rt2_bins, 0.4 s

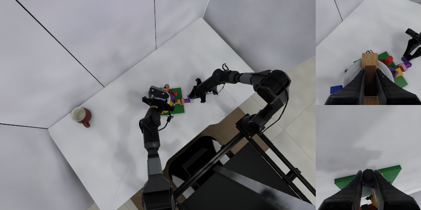R 307 -174 42, 12 52 -85, -82 53 21, 17. L 387 -4 210, 37 -59 -72, -85 -53 1, 16. Camera 240 140 1022, 15 -12 -98, -63 -78 0

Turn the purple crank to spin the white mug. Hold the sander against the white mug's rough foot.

0 120 130 122 129 133 132 251 128 128 128 128 128 129 255
